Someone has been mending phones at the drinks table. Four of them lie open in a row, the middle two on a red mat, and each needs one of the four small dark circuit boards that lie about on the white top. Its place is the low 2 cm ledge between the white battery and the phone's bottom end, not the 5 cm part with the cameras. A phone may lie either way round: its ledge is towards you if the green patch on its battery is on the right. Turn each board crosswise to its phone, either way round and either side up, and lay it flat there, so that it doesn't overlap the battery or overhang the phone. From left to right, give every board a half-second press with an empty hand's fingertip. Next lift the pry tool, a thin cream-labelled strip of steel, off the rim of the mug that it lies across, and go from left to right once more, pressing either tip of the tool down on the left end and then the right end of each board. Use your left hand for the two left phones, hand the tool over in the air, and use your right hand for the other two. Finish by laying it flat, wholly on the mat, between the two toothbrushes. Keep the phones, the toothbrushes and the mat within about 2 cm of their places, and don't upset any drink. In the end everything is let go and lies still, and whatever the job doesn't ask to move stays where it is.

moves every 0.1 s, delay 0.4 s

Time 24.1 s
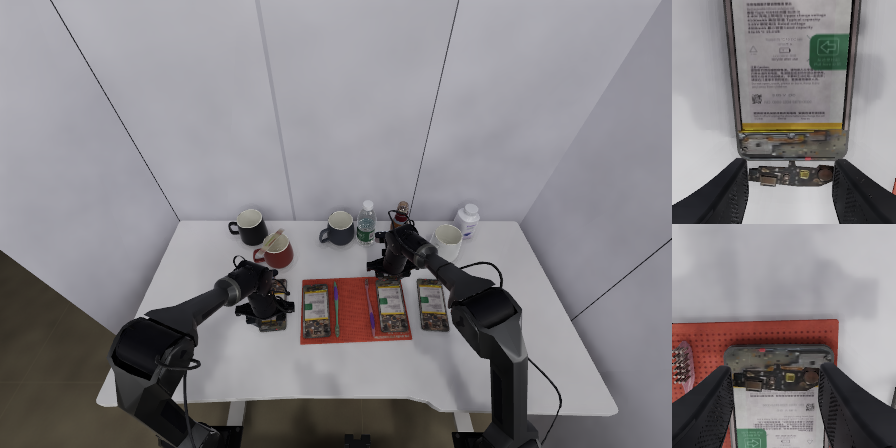C548 R537703377499599513600501500046 L454704343499600499600501508047

R500510500 L498507496
R501508501 L498505495
R501508501 L498505495
R501508500 L498505495
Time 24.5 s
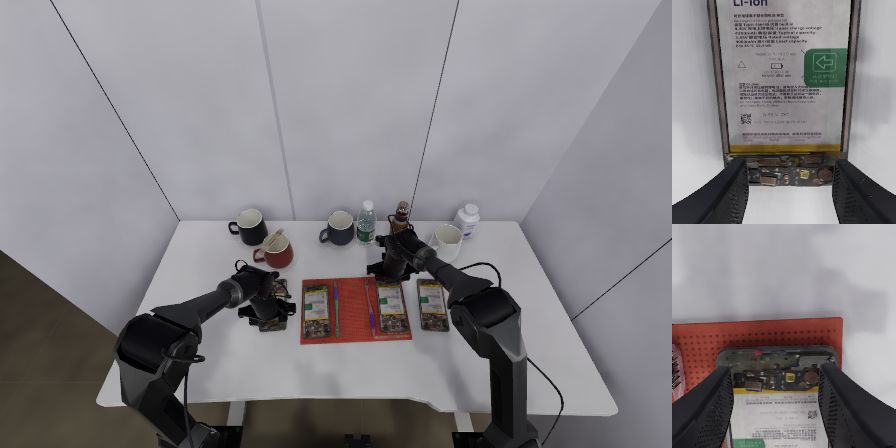C548 R537706376498599513600502498046 L454708345500600502600499508047

R500507500 L498505495
R500506500 L498504496
R501504500 L499503497
R501502500 L499501498
hold
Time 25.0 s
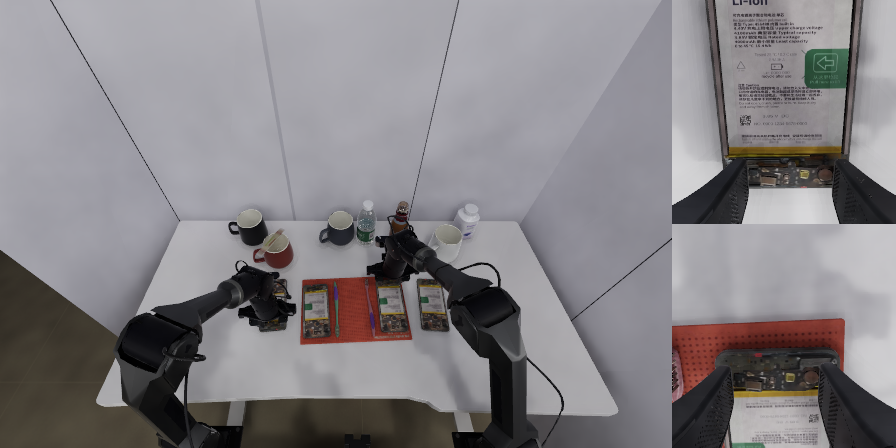C548 R537707376498599513600502498046 L454709345500600502600499508047

R500500500500500500514 L500500500500500500514
R500500500500500500511 L500499500500500500510
R500493500500500500506 L500493500500500500505
R501486500 L500486500
